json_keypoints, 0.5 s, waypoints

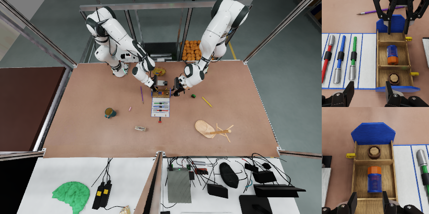R 311 -27 92, 1 48 -87, 100 -4 -1, 44. L 386 136 153, -2 -57 -82, -100 4 0, 52. Camera 859 38 1039, -33 -2 -94, 0 100 -2
{"right": {"points": [310.4, -85.6, 197.1, 279.4, -26.3, 92.5, 343.1, -28.6, 91.8]}, "left": {"points": [388.5, 205.0, 251.1, 349.4, 137.6, 152.9, 421.6, 134.7, 152.8]}}

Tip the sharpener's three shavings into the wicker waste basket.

{"right": {"points": [318.9, -55.7, 146.9, 289.4, 1.9, 41.0, 353.2, -0.8, 41.0]}, "left": {"points": [388.4, 205.0, 251.1, 349.3, 137.6, 152.9, 421.7, 134.6, 152.8]}}
